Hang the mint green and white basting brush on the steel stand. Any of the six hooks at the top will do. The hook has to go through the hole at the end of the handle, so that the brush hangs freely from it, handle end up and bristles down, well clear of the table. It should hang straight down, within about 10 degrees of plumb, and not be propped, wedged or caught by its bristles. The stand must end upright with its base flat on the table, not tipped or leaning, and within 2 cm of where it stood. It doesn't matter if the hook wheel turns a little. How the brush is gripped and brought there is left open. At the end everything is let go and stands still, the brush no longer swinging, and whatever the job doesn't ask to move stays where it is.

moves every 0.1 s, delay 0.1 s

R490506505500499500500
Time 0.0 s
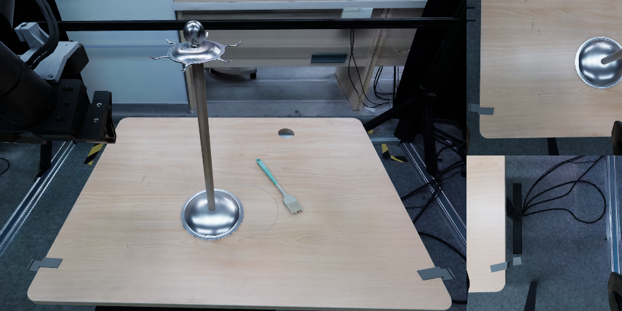C542 R624566330504589546600500493098 L444566335501588548600500498098

R481512511500497500500
R471518516500496500500
R469518519502497500500
R469518521503499500500
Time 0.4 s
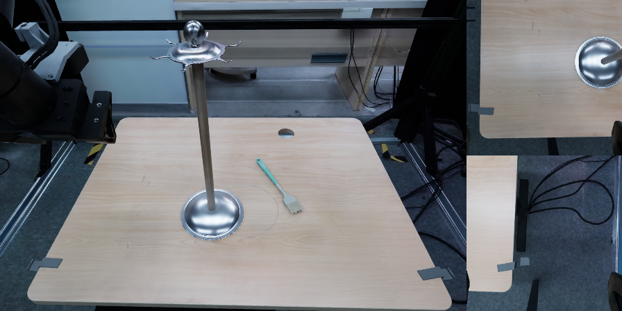C542 R616571333500590544600500500098 L444566335501588548600500498098

R481510517503501500500
R481509518503502500500
R478512520503501500500
R470519522502499500500
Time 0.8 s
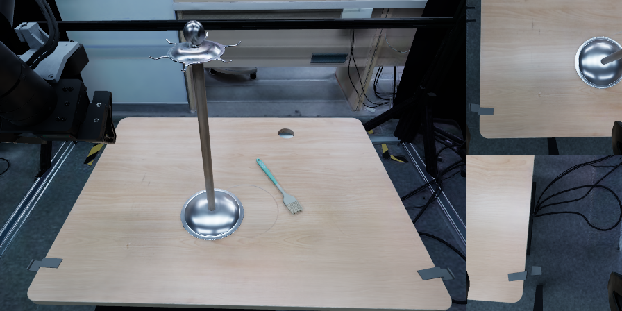C542 R608576337498589545600500503098 L444566335501588548600500498098

R478515517
R480513519502501500500
R477513520503501499500
R470518523502499499500
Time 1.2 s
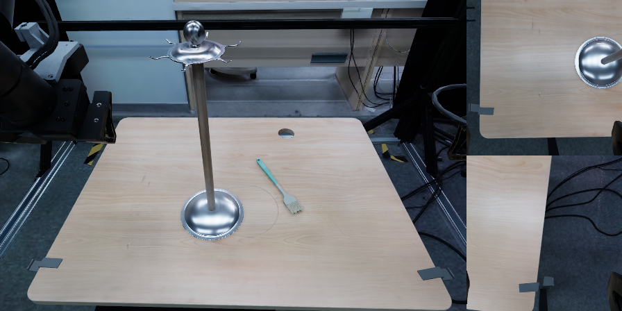C542 R599581342497589545600500507098 L444566335501588548600500498098

R478515517
R479514519502501500500
R477513519503500500500
R469518522502499500500
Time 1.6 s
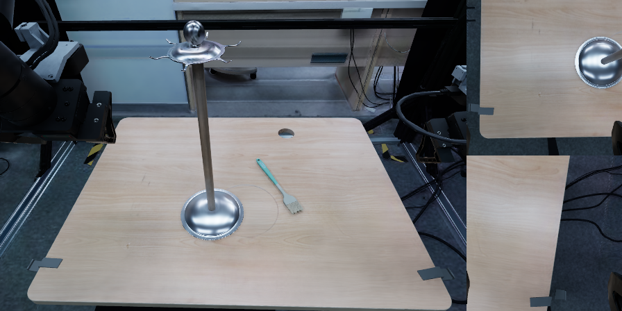C542 R591587347495589545599500510098 L444566335501588548600500498098

R477515517
R477515518502500500500
R476514519503500500500
R468517522502498500500
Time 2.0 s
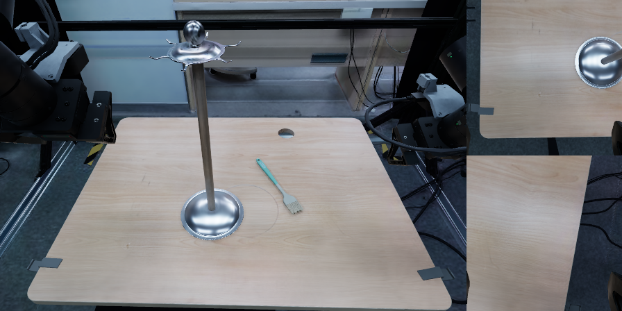C542 R582592352494589545599500514098 L444566335501588548600500498098

R476515517
R477512519502499500500
R474507522504499501500
R466509526505498501500
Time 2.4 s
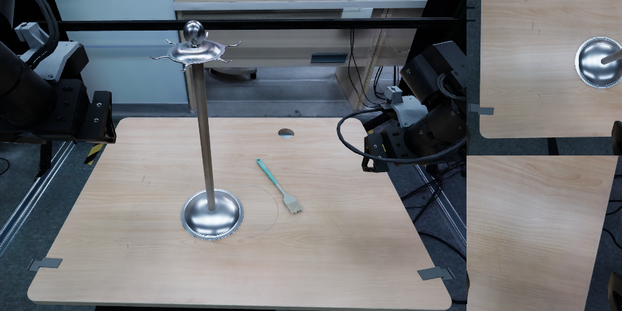C542 R574600356493590543598500517098 L444566335501588548600500498098

R473506521504499501500
R474507521504499501500
R473506523504499501500
R466510527505498501500
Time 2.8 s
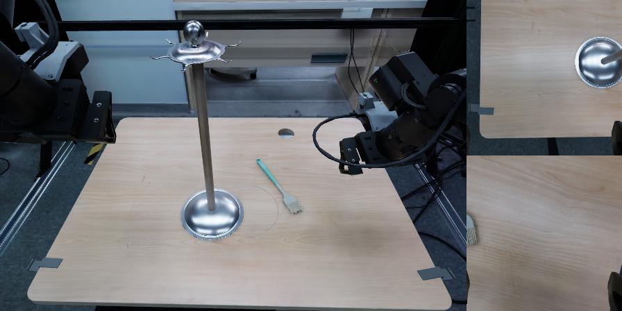C542 R565605361491590543598500521098 L444566335501588548600500498098

R473508521504499500500
R474510519503499500500
R473508522504498501500
R466511526504497501500
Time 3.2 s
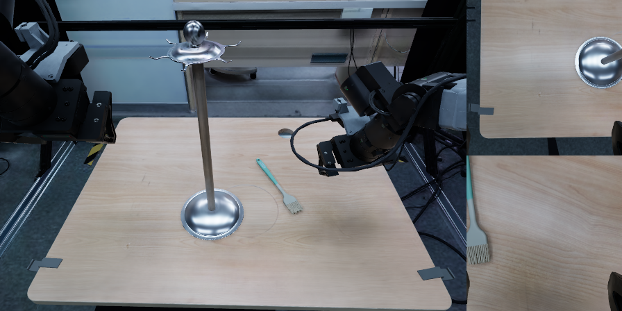C542 R556611366489590543597500525098 L444566335501588548600500498098

R474509520503498501500
R473511519502498500500
R472511520503497501500
R465514524503496501500
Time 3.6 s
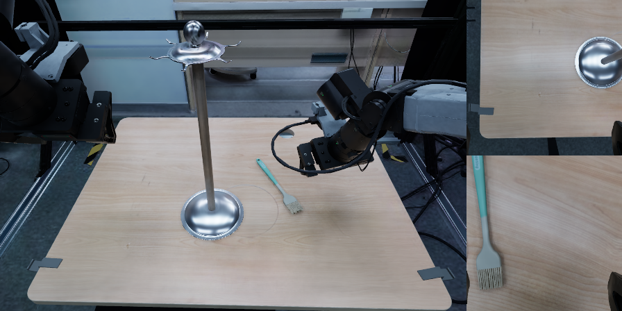C542 R548616372487589543596500528098 L444566335501588548600500498098

R474513516502497500500
R473515516502496500500
R474513516502496500500
R471513519503495501500
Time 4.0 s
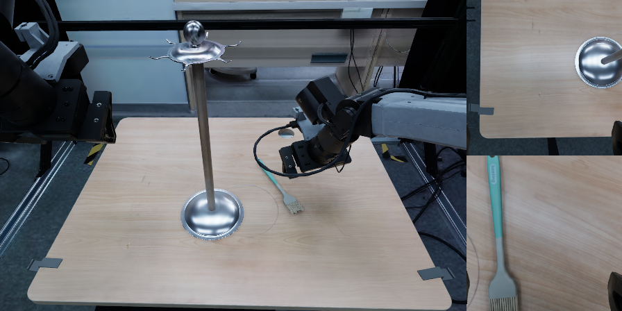C542 R540622376486589543595500532098 L444566335501588548600500498098

R473514516502495500500
R477513512501495500500
R480510511501495500500
R484508508501496500500
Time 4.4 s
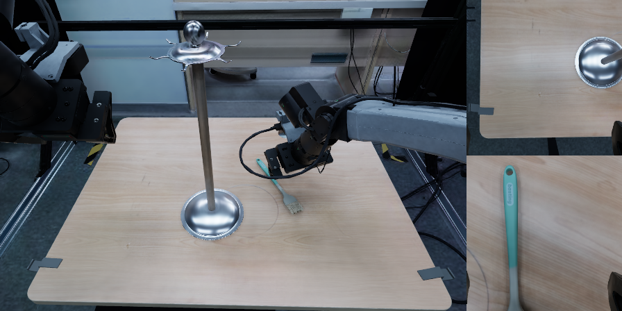C542 R533626381484588544594500535098 L444566335501588548600500498098

R487507505500496500500
R488507504500497500500
R488506504500497500500
R488507503500497500500
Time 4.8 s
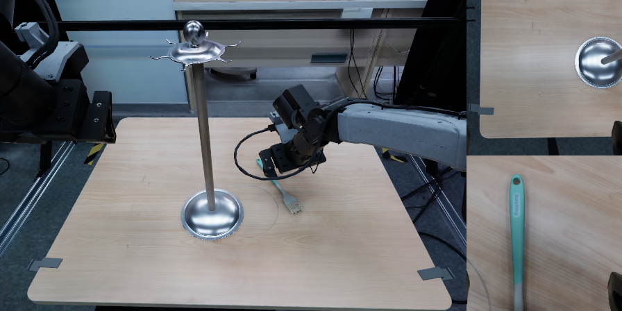C542 R530628384483588545593499537098 L444566335501588548600500498098

R488507502499496500500
R490507501499496500500
R492505500499497500500
R495504499
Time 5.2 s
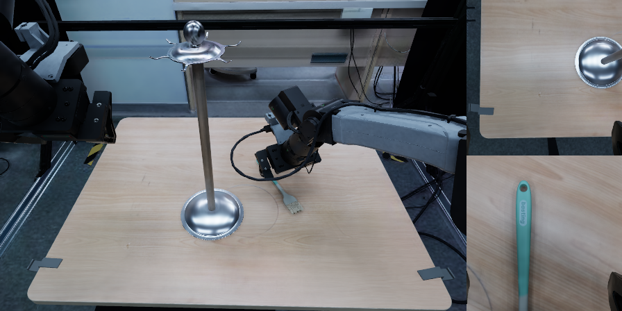C542 R528630385482588545592499539098 L444566335501588548600500498098

R495503499
R495503499
R495503499
R496503498
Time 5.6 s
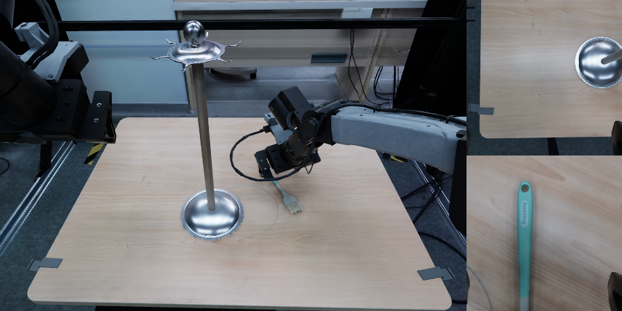C542 R527630385482588545592499539098 L444566335501588548600500498098

R498502498
R499501498
hold
hold
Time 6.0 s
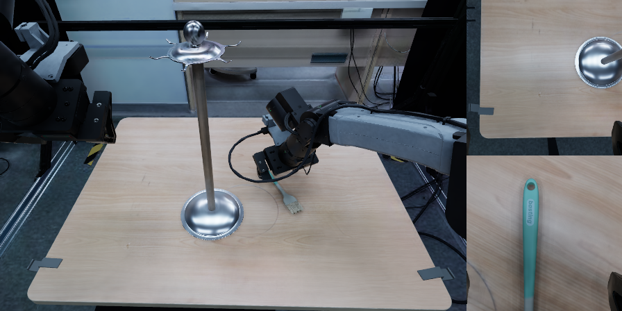C542 R526631384481588544591499541098 L444566335501588548600500498098

hold
R493505505500500500460
R486510508500499500460
R487510507500499500460
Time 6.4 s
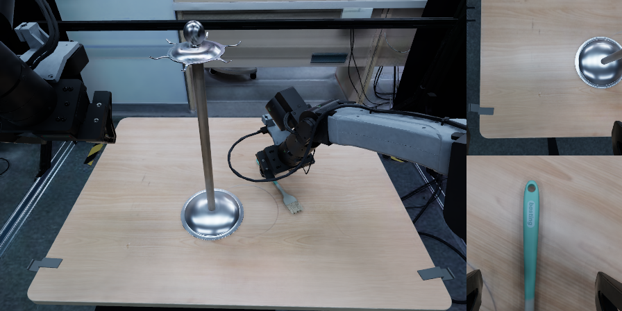C542 R525631386481588544591500541069 L444566335501588548600500498098

R491513506499500499475
R496512507499500499484
R497509511
R499509509
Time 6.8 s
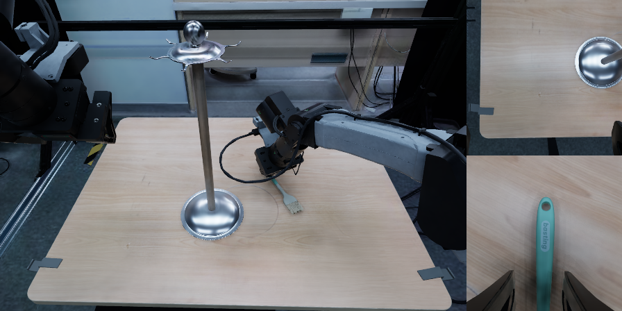C542 R521635389480588544591500542034 L444566335501588548600500498098

R501508507
R501507507
R502507506
R501507506
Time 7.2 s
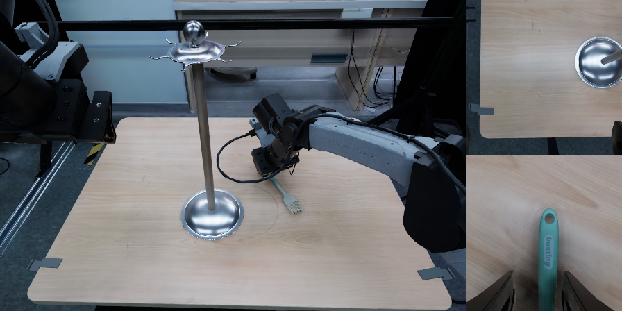C542 R519637391480587544591500542034 L444566335501588548600500498098

R503507504
R504507502
R505505500
R504504501
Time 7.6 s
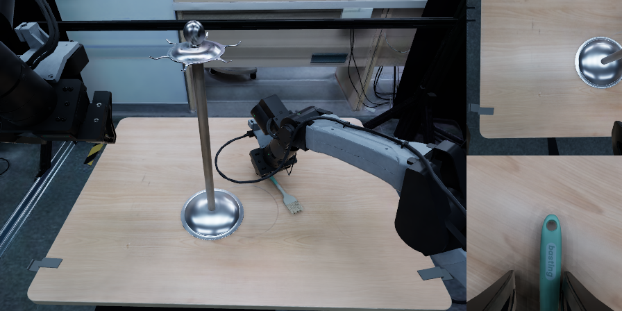C542 R519638392480588544591499542034 L444566335501588548600500498098

R504503501
R504503501
R504503501
R504503501
R504503501
R503503501
R503503500
R503503500
R502503500
R502502500
hold
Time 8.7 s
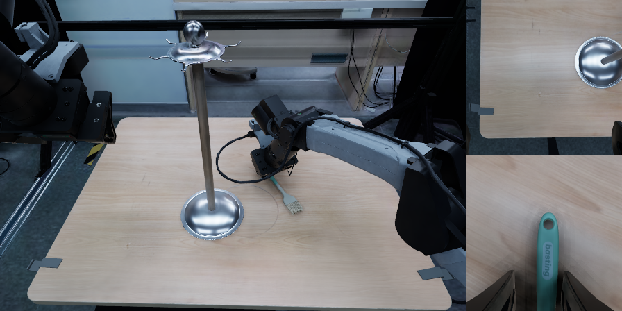C542 R519639392480588544591500542034 L444566335501588548600500498098

hold
hold
hold
R501501499
R501501498
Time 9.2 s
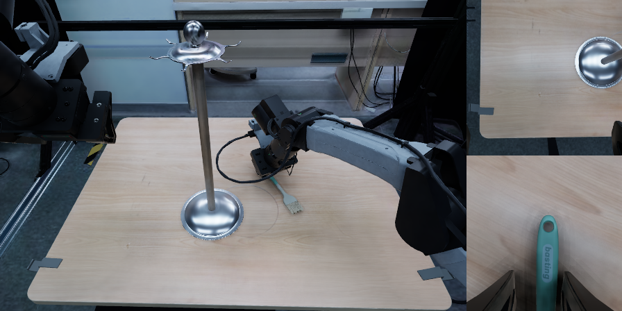C542 R519639392480587544591500542034 L444566335501588548600500498098

R501501498
R501502498499500500494
R501502498499500500494
R501501498499500499488
R502501498499500499488
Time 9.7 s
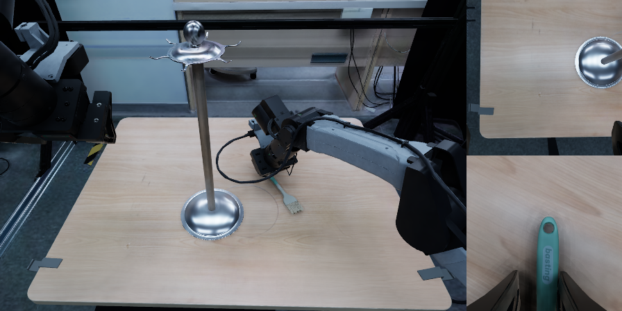C542 R519639392479587544591500542027 L444566335501588548600500498098

R502501498499500499488
R501501498499500499490
R502501498499500499491
R502501498499501499492
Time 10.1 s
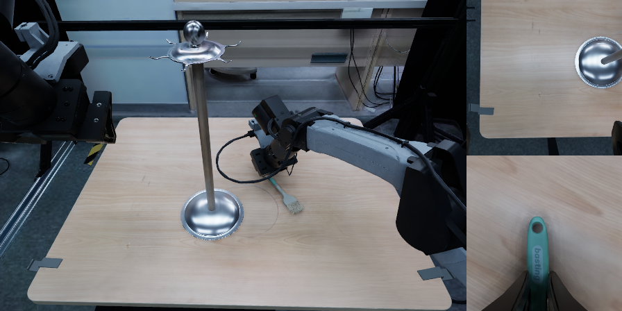C542 R519639392479587544591500542014 L444566335501588548600500498098

R502501498499501499492
R502501498499501499495
R501501499499500499504
R501488498
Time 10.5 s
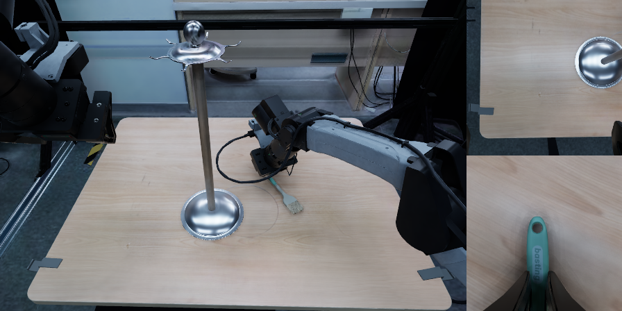C542 R519639392479587544591500542013 L444566335501588548600500498098

R501475498
R498458496507498505500
R495442497515496511500
R493426493521494516500
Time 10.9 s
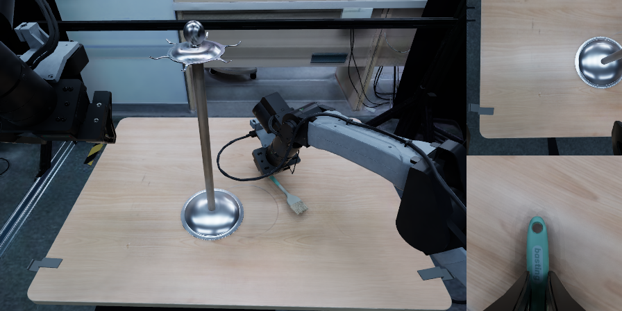C542 R522638388482590540591499542013 L444566335501588548600500498098

R484421506523494517500
R476428519523495517500
R474424516525494519500
R480422498525492520500
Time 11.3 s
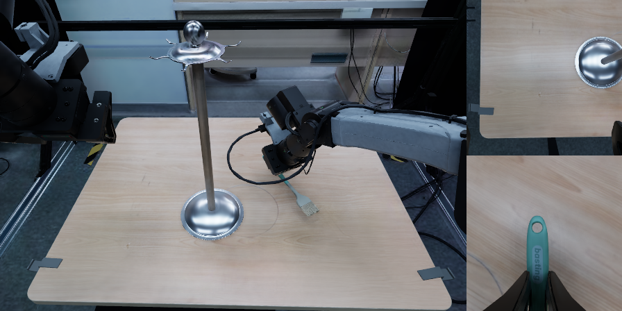C542 R524628385475584548589501545013 L444566335501588548600500498098

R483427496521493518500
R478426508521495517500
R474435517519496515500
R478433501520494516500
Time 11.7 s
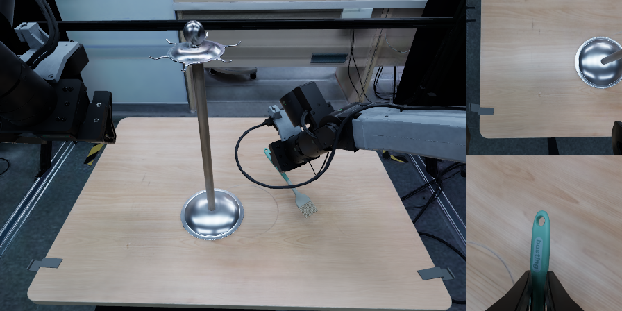C542 R524620382468578554588503548009 L444566335501588548600500498098

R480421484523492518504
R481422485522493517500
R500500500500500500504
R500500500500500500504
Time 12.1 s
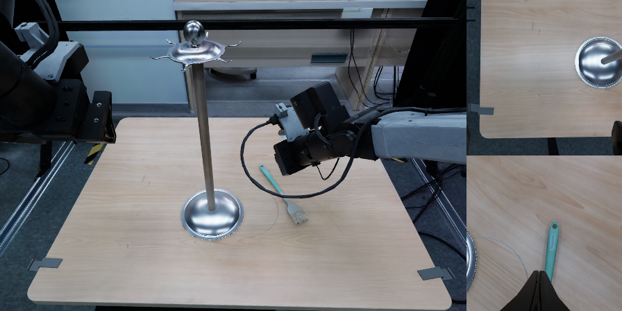C542 R524613376462572558586504551001 L444566335501588547600500498098

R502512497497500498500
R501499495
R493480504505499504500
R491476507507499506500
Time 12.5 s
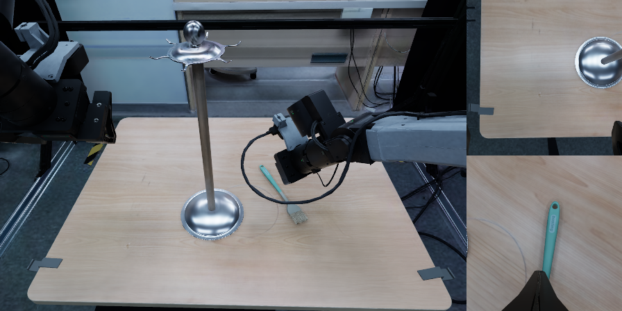C542 R526620374466578552586503551000 L444566335501588547600500498098

R491475507507499506500
R489479510504501504540
R489483512502503502540
R489488515498505500540
R492502514494506497540
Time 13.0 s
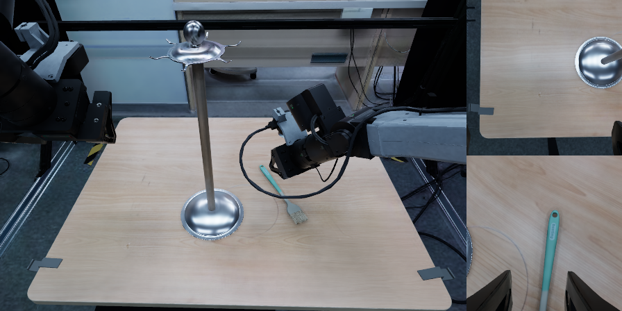C542 R525616376465577554586504550043 L444566335501588547600500498098

R497516508491506494540
R500522503490506493531
R501516500492505495515
R499511501493505496506
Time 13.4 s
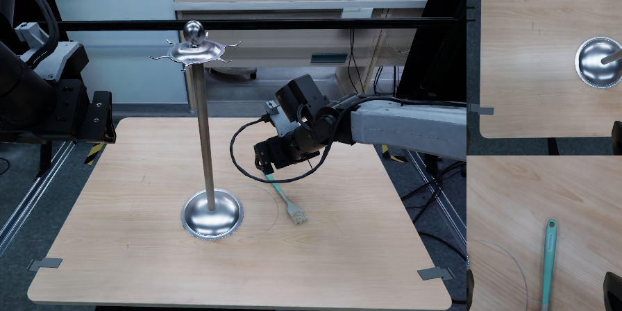C542 R523618380471581550589504546094 L444566335501588547600500498098

R498509502494505496500
R497509504494505496500
R498511501495504496500
R499511499495503496500
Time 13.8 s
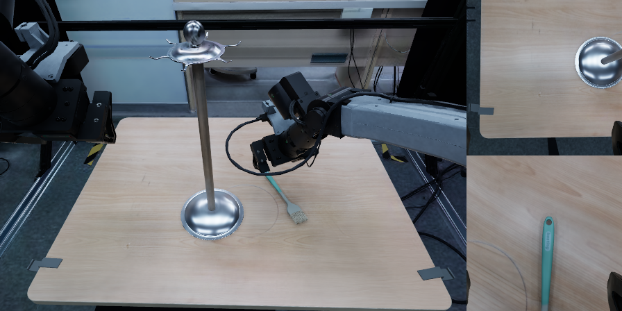C542 R523619381475585547591504542097 L444566335501588547600500498098

R499509498496503497500
R497506499498502498500
R497504499
R497504500
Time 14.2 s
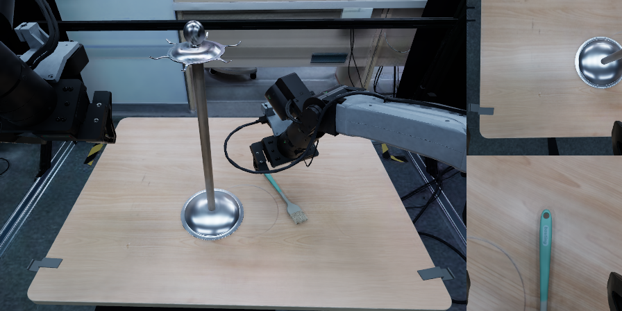C542 R524621380478587544591503541097 L444566335501588547600500498098

R496503501
R496503501
R497502501
hold
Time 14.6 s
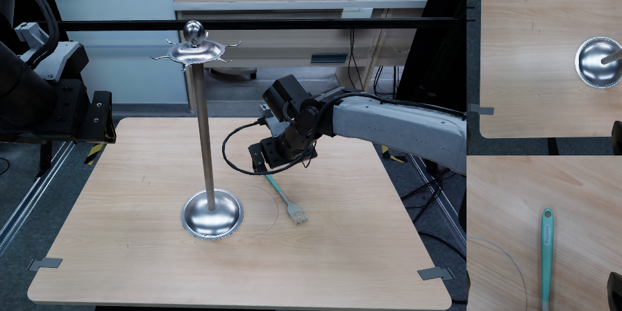C542 R523622380479587544592502540097 L444566335501588547600500498098

hold
hold
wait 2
R501512505499500499494
R501523509497500497494
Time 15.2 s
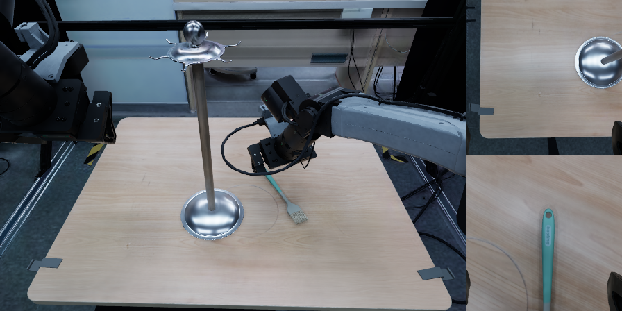C542 R522622380479587544592502540096 L444566335501588547600500498098

R502523507497500497488
R503526506496500496488
R506523504496500496488
R504519508497500497488
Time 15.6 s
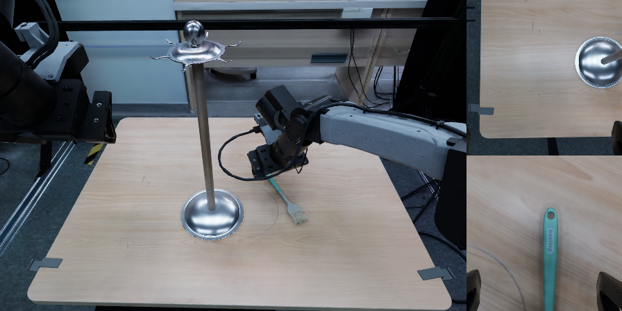C542 R521629382481589541592501540080 L444566335501588547600500498098

R506515506497500497488
R507514504498500498488
R507512503498499498488
R505511503499499499488
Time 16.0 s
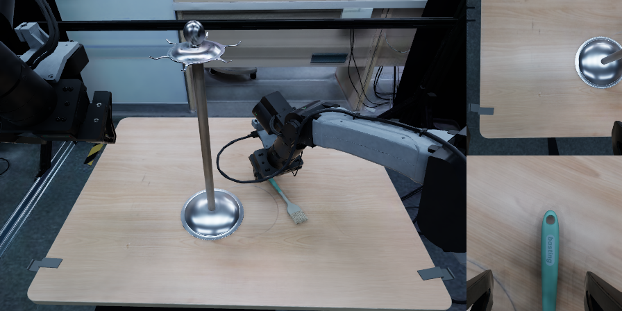C542 R521634384482590540592501539062 L444566335501588547600500498098

R504514504499499499488
R504511504499499499488
R503509505500499500488
R502508506501499500488
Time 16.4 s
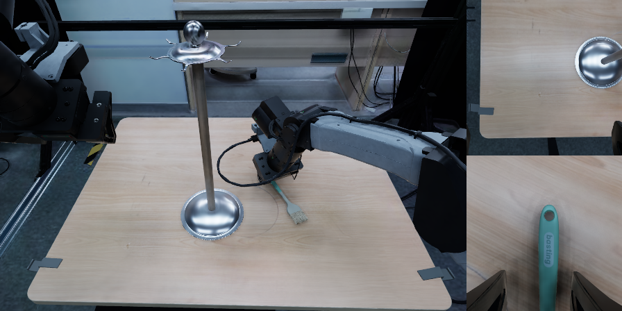C542 R521637384484591538592500539044 L444566335501588547600500498098

R502506506501499501492
R502506506
R503507504
R504506503
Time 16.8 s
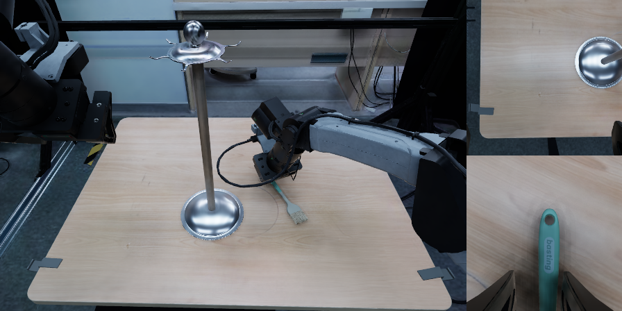C542 R521638384483590539592500539034 L444566335501588547600500498098

R504506503
R504506502
R504506502
R504506501
